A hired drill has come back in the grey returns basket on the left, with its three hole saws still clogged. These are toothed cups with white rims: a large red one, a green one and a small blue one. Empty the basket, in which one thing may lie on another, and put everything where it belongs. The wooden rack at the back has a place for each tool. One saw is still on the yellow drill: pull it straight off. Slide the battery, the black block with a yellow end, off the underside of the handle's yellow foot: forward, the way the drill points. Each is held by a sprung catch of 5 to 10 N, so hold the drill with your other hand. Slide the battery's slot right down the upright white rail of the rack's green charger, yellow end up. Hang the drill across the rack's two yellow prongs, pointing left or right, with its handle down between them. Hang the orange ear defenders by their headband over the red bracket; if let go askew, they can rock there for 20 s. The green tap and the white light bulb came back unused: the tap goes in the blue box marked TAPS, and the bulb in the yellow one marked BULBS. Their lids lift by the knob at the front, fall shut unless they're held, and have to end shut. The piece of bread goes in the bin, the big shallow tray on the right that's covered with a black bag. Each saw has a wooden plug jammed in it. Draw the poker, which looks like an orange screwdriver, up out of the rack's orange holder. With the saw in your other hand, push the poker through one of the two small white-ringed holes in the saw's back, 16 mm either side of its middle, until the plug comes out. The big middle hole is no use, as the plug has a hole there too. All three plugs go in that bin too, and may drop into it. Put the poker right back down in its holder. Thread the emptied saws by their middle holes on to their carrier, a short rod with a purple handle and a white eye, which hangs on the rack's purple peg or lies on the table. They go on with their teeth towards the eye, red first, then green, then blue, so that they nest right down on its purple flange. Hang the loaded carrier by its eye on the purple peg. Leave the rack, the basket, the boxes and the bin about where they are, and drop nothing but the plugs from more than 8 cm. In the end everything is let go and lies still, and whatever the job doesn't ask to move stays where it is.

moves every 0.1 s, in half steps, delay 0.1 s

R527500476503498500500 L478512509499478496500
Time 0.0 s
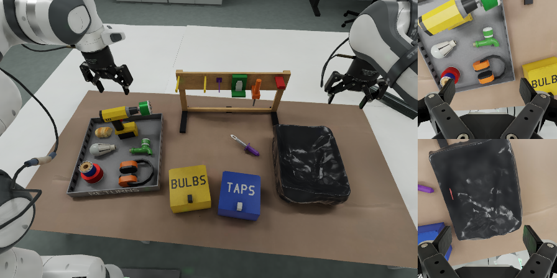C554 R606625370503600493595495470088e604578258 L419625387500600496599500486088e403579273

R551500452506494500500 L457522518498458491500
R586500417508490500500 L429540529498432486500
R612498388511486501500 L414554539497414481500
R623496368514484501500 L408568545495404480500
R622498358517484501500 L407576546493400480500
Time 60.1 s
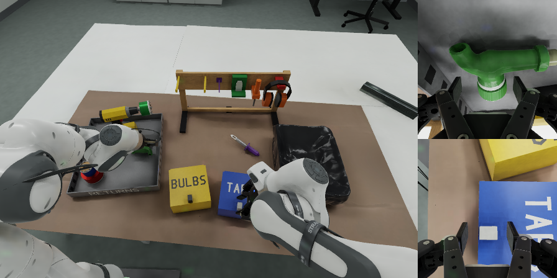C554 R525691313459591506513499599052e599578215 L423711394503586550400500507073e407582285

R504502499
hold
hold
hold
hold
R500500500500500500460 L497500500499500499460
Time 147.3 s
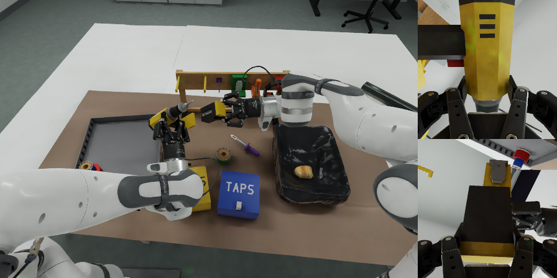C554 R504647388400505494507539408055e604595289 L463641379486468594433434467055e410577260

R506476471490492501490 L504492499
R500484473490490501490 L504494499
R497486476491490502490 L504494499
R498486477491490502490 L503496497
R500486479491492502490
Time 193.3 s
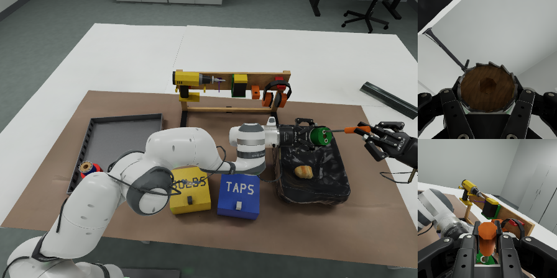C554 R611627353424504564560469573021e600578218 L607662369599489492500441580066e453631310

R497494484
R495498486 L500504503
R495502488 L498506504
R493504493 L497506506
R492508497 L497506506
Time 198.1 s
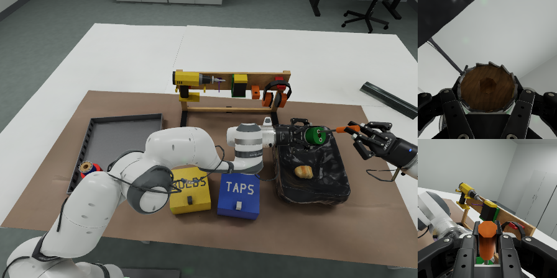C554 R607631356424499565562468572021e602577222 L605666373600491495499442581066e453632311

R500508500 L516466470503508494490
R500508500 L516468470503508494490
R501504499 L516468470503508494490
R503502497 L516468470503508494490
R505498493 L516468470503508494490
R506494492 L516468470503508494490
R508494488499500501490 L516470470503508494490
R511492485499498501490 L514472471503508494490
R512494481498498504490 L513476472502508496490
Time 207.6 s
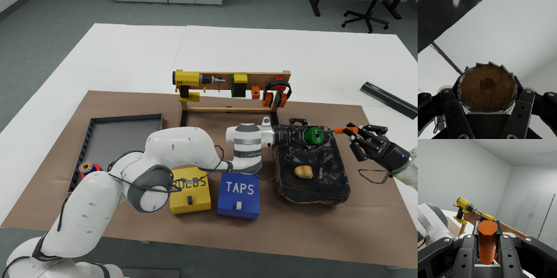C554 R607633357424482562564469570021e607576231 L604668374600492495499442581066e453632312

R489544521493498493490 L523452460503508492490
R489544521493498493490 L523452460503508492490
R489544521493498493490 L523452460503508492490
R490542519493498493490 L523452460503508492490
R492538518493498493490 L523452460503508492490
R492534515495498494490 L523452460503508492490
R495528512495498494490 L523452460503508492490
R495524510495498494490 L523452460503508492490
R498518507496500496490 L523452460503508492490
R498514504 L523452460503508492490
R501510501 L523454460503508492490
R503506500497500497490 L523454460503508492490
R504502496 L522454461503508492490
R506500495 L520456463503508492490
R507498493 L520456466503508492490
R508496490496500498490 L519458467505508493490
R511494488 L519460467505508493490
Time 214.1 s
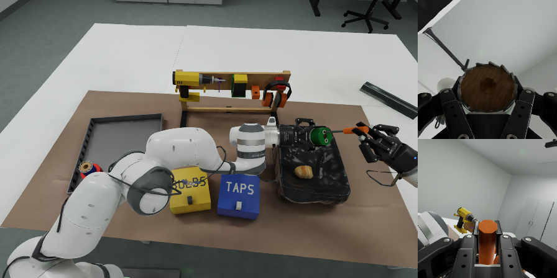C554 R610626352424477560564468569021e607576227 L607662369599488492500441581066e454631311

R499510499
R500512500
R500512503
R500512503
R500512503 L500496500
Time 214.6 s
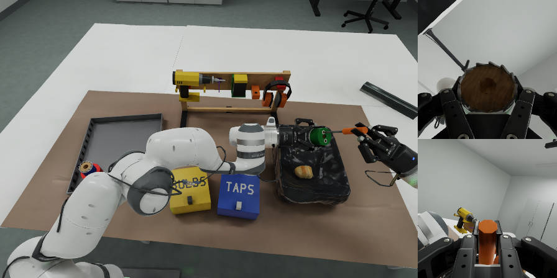C554 R610627352424476560564468569021e607576229 L607663370599489492500441581066e454631311

R498514504 L500494500
R498512504 L500494497
R500512503 L500494497
R500512503 L500494497
R500512503 L500494497
R500512503 L500494497
R500512503 L500494497
R500512503 L500494497
R500512503 L500494497
R498514504 L500494497
R498516507 L500494497
R497518508 L500494497
R494522511 L500494497
R494524514 L500494497
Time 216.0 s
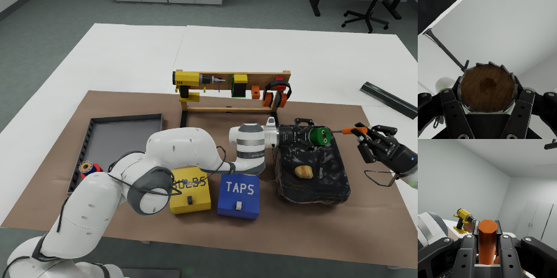C554 R610627352424475560565468569021e607576229 L607663370599489492500441581066e454631311

R492526515 L502494496
R491530517 L503494494
R490532519497500497490 L505492493
R489534521 L503490492
R488536522 L505488490
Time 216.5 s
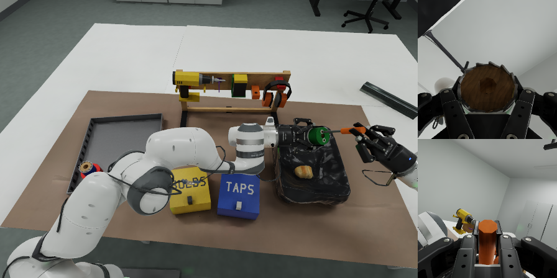C554 R609628353424474560565468569021e608576231 L606664371599490493499441581066e453631311

R489538521 L506488486
R488540522 L508486485
R489542523 L509484483
R489542523 L510480481502504496490
R487546525496500496490 L511478479502504496490
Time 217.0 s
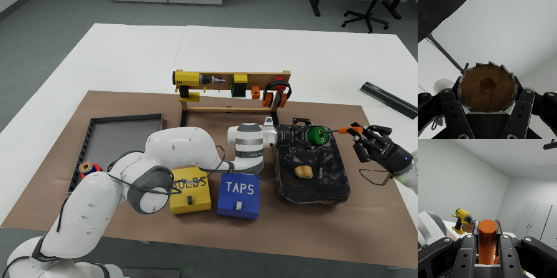C554 R608629355424473560565468568021e608576233 L605665372599491494499441581066e453631311

R487548528496500496490 L512476478502506496490
R487548528495498494490 L514476477502506496490
R486552529495498494490 L516474472502506493490
R486554532493498495490 L517472471502506493490
R486552532493498495490 L519468470502506493490
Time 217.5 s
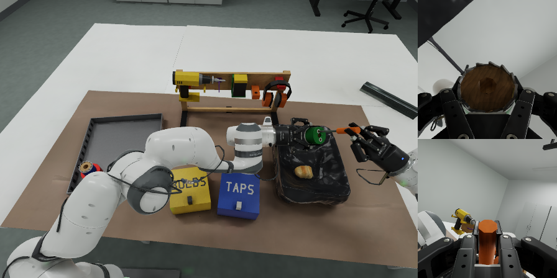C554 R608631355425472560566468568021e609576234 L605666373600492495499441581066e453631311

R486554532493498493490 L519466470502506493490
R486556532493498493490 L520464468502508493490
R487554530492498491490 L520462466502508493490
R487552530492498491490 L520460466502508490490
R489550529492498491490 L522460464502508490490
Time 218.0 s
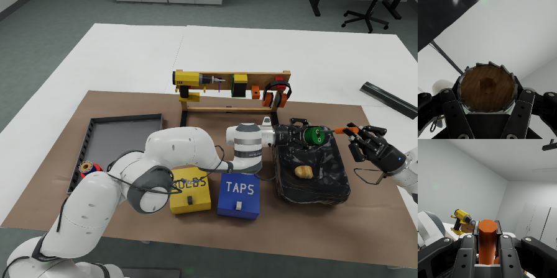C554 R607632356425471560566468568021e609576236 L604667374600493495499441581066e453631311

R489550529492498491490 L522458464502508490490
R490550528492498491490 L522458464502508490490
R490550528492498491490 L522458464502508490490
R490550528492498491490 L522458464502508490490
R490550528492498491490 L522458464502508490490
R492546526493498493490 L522458464502508490490
R492544524493498493490 L522458464502508490490
R495538521492500494490 L522458464502508490490
R495534518492500494490 L522458464502508490490
R498530515493500495490 L522458464502508490490
R498524513493500495490 L522458464502508490490
R500520508494500497490 L522458464502508490490
R501516507494500497490 L520458466502508490490
R501512504 L522458467502508490490
R504508502 L520458468502508490490
R504506499494500497490 L520460468503508492490
R506502497 L519460470503508492490
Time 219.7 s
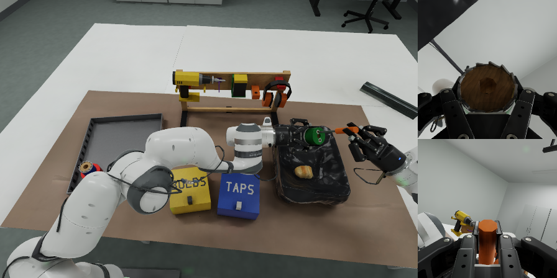C554 R607631356425470559566467568021e609576236 L605667373600492495500441581066e453631311

R509500495496500498490 L519462470502506493490
R510498491 L517466471502506493490
R512498489 L517470471502506493490
R513498488493500501490 L517474474502506493490
R515498487493498501490 L515476475502506493490
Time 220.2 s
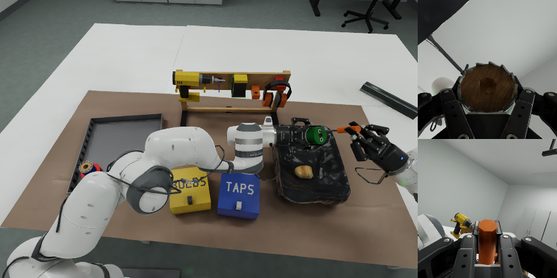C554 R607629355425469558566467567021e609576235 L605665372599491494499441581066e453631311

R515496484493498501490 L514478477502506493490
R515494481494496500490 L514482479502506496490
R517494480494496500490 L512484481502504496490
R515492478494496500490 L512486484
R517490477494496500490 L511490485
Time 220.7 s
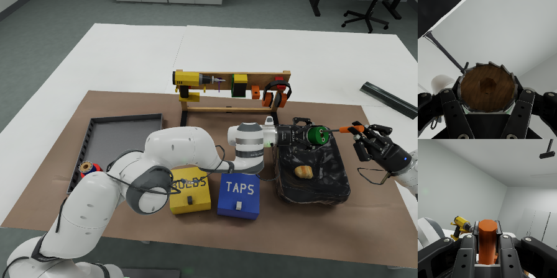C554 R609627354425467558567469568021e609576234 L606663371599490493499441581066e453630311

R514492477494496500490 L509492486
R512492478494496500490 L509494489
R511494479494496497490 L508496490
R510496481494496497490 L506498492
R510496481494496497490 L506498492
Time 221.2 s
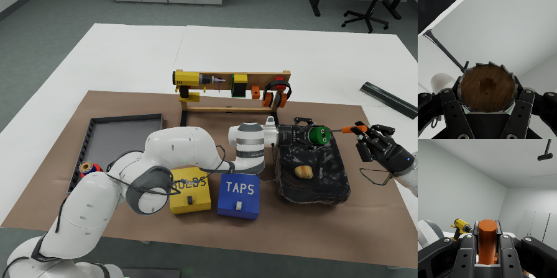C554 R610626353426466557567470568021e609576234 L606662370599489493500441581066e453630311

R508496482494496497490 L506498495
R507498483494496497490 L506498495
R505500485494496497490 L506500495
R505504488494496497490 L506500495
R503506489494496497490 L506500495
R505510490494496497490 L506500495
R505512493494496497490 L506500495
R503514494494496497490 L506500495
R504518496494496497490 L506500495
R503518497494496497490 L506500495
R503520497494496497490 L506500495
R503520497494496497490 L506500495
R503520497494496497490 L506500495
R503520497494496497490 L506500495
R503520497494496497490 L506500495
R503520497494496497490 L506500495
R503520497494496497490 L506498495
R503520497494496497490 L506498495
R503520497494496497490 L506498495
R506514495494496497490 L506498495
R506508492494496497490 L506498495
R508498488496498498490 L506498495
R511490482 L506498495
R511482479 L506498495
R514474477499500499490 L506500495
R514472474 L504500496
R514470474 L503504497
R513476475 L503508500
R511480477 L503512503
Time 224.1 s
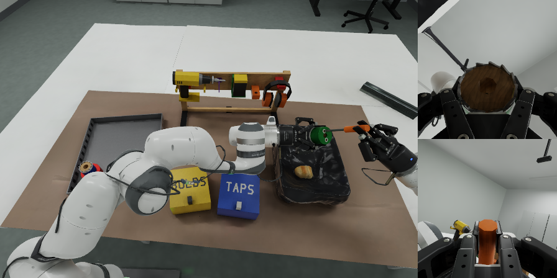C554 R610624352426465558567469568021e609576233 L607660369599488492500441581066e453630310

R510482478 L500514506
R510482478 L500514506
R510482478 L500514506
R508484479 L500514508
R505484482 L497514511
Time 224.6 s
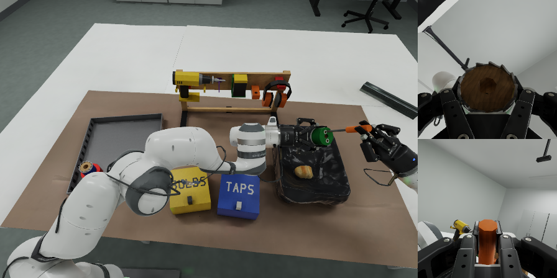C554 R611623351426467558567470568021e608576231 L608660368599488491500441580066e453630310

R502486487 L495514515
R500492492 L495512515
L496510514
L497506511
L500502508
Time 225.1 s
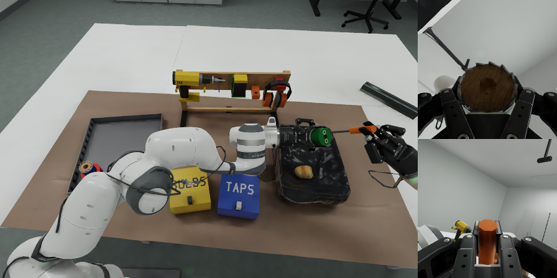C554 R611622349426467558567470568021e607576228 L607662369599488492500441581066e453630310

L501500504
hold
hold
hold
L503500497
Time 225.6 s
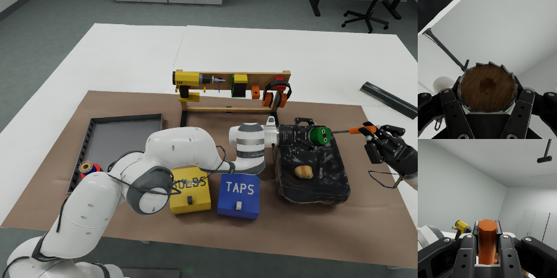C554 R611622349426467558567470568021e607576228 L607662369599489492500440580066e453631311

L503500497
hold
hold
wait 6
R500496503
R500496503
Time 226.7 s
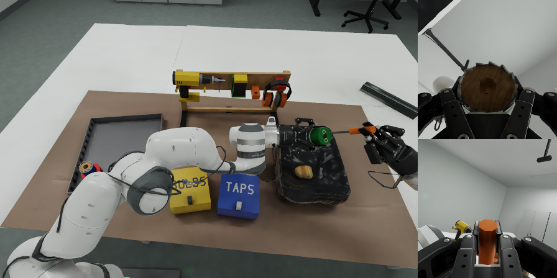C554 R611622349426466558567471569021e607576229 L607662370599489492500441580066e453631311

R500498503
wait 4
R498504504501500501490
R497508506504498504490
R494512508505498506490
R494514511507498507490
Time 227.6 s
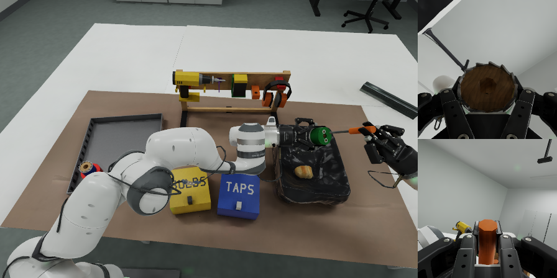C554 R611622349425465556566471569021e608576231 L607662370599489492500441581066e453631311

R495514515505500506490
R499510517504502504490
R501506516504504504490
R501500513503504503490
R502496509503504503490
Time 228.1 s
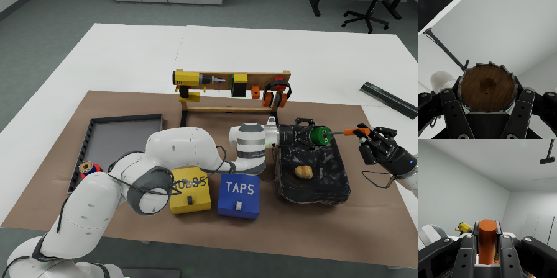C554 R610626350425464555565471570021e610576235 L607662370599489492500441581066e453631311

R502494509503504503490
R504492507503504503490
R504492507503504503490
R504492507503504503490
R503494506
R500498503
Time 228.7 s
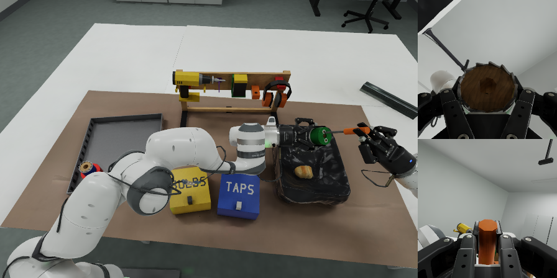C554 R610625351425462555566471569021e610576236 L607662370599489492500441581066e454631311

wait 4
R500502500
R500502500
R501504501
R503504503501500501490
R504504502
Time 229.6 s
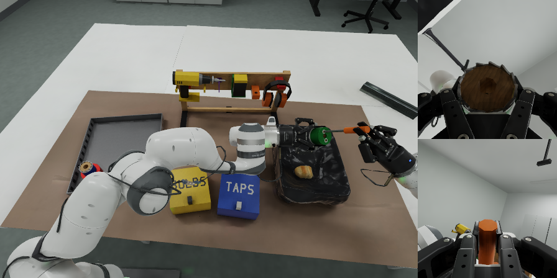C554 R610625352426462555567471569021e610576236 L607662370599489492500441581066e454631311

R503504500
hold
hold
R501498501
R500498503
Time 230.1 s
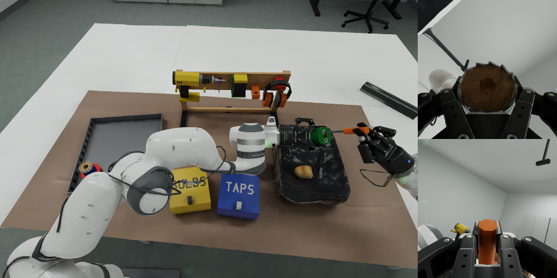C554 R611626352426461556567471568021e611576237 L607662370599489492500441581066e454631311

R498502504
R497504506
R498506507
R498506507
R498504507
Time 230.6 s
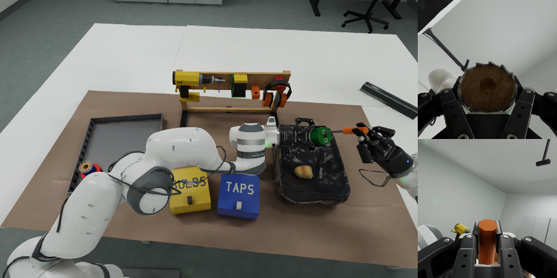C554 R610627352426461555567471568021e611576238 L607662370599489492500441581066e454631311

R500502506
R500502506
R500502506
R500502506
R500502506
R498502504
hold
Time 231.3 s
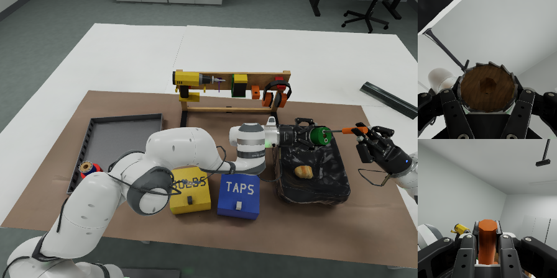C554 R610627353426461555567471569021e611576239 L607662370599489492500441581066e454631311

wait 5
R499504501
R498506504
R497508506
R497512508
R498514510
R497514511 L500496497
R495518512 L502494496
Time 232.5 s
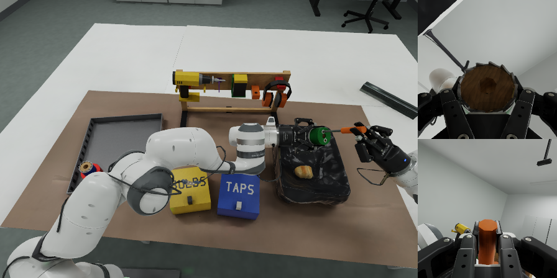C554 R610627354426461555566470569021e612576240 L607663370599489492500441581066e454631311

R495520515 L502492493
R493524517 L502492493
R493526519 L502492493
R495524518 L502494496
R496520517
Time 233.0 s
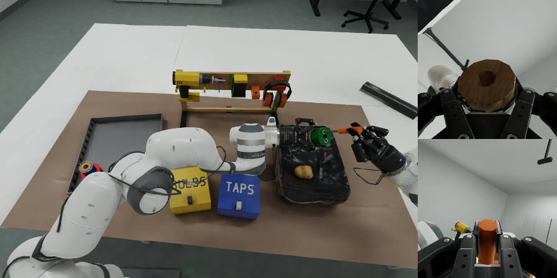C554 R608631355426461555566470569021e612576243 L608662369599488492500441581066e454631311

R496516514 L495504507
R497512511 L494504508
R497512511 L494504508
R497512511 L494504508
R498510510 L494504505
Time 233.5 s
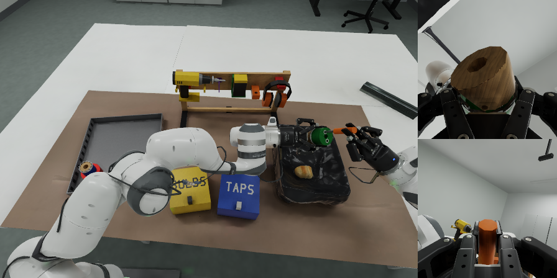C554 R607634358426462555566470569021e613577247 L608661369599488492500441581066e454631310

R497510511 L494506505
R498510510 L496506504
R498506507 L496506501
R500506506 L497504500
R500504506
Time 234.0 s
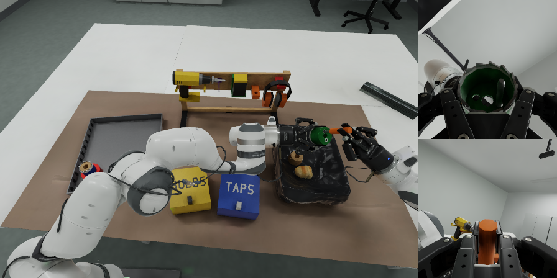C554 R606636360426462555566470569021e614577250 L607662370599488492500441581066e454631311

hold
hold
R503496500
R504494499
R503494497
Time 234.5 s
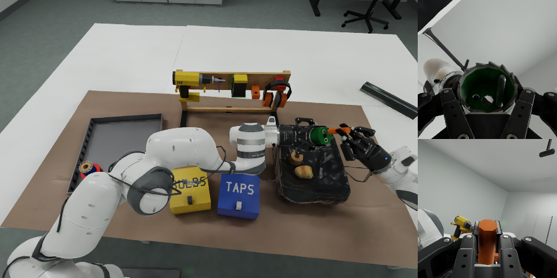C554 R606637360426462555566470569021e614578251 L607662370599489492500441581066e454631311

R503494497
R503494497
R503494497
R503496497
R503496497
R503498497
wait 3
R509484489
R515470478
R522450464
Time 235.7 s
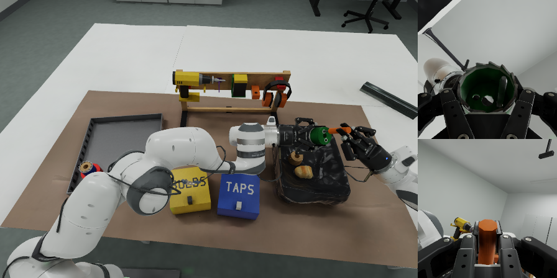C554 R606636360426461555566471569021e614577249 L607661369599488492500441581066e453631311

R529432452 L500504500
R533418441 L499506501
R536414432 L499504501
R539406424 L500504500
R540402419497502494490 L500504500
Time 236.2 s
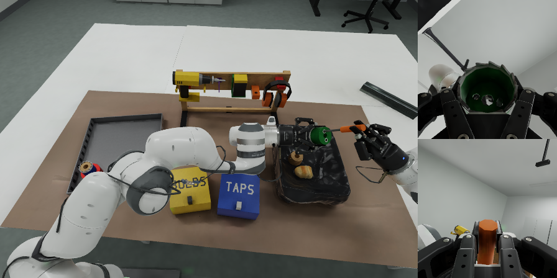C554 R612624353427459554567471569021e612576239 L607662369599489492500441581066e453631311

R536402414496502493490
R525410411493498493490 L501494504
R511430423492498494490 L480488505523502498490
R503450435492498494490 L459488505545504500490
R492480456492498494490 L431490501572506502490
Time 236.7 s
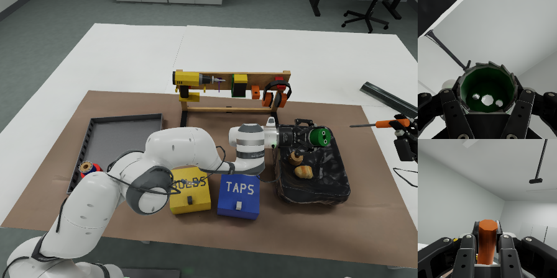C554 R621604341427457554567470567021e606576224 L606662369599489491499434575066e451628311

R486504472489498494490 L408494497589510506490
R482518484489498494490 L396498492597512507490
R482522489489498494490 L390502486602514508490
R482522489489498494490 L388508483603518507490
R482520489489498494490 L388512480603520507490
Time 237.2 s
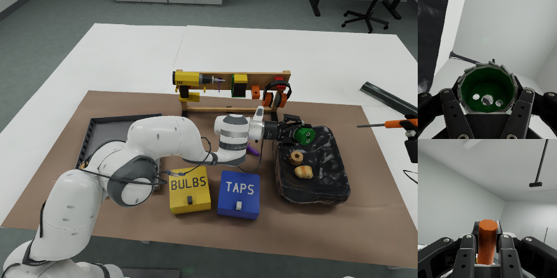C554 R621602339427458554567470568021e604577219 L588661371598499482503402522066e442617311

R485514489493500495490 L388518480602524505490
R489506491 L388524480602526502490
R493502493 L388532480600528501490
R496500496 L388538480601532498490
L386548481599534497490
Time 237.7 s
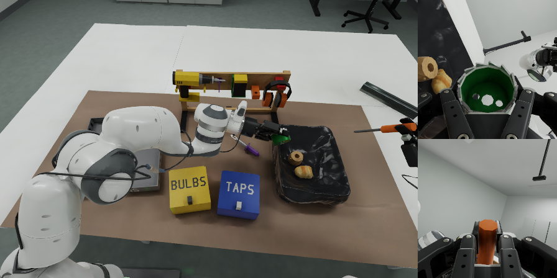C554 R620604337426462555566470569021e602578217 L567666370595516472502411455066e433606309

L385554483599538497490
R501502504 L385562483597542494490
R501502504 L385568485594544494490
R503502503 L383578487594548491490
R503502503 L382586488593550489490
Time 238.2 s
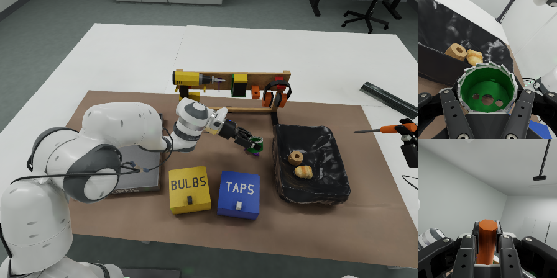C554 R619604337426462555566470569021e601578217 L544680368588532464481456412066e426601307

R503500503 L389594487584550489490
R503500503 L394598487576550488490
R503500503 L430596491551538491490
R503500503 L462594494533524495490
R503500503 L492588497516514497490
